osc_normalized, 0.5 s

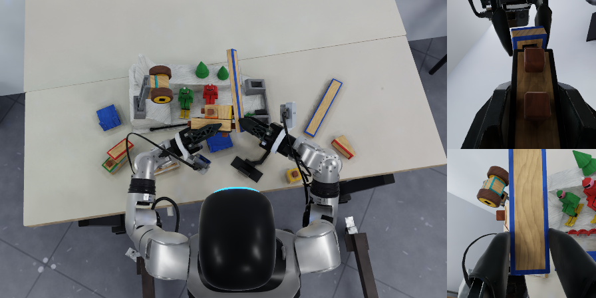R 307 -25 177, 58 81 -5, 41 -35 -84, 31. L 303 34 158, 32 -89 33, 42 -18 -89, 31. Camera -32 36 1013, 31 -1 -95, -4 -100 0

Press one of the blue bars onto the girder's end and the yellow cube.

[0.006, 0.077, -0.067, 0.134, -0.011, -0.010, 0.56, -0.010, -0.012, 0.005, -0.009, -0.007, -0.019, 0.57]
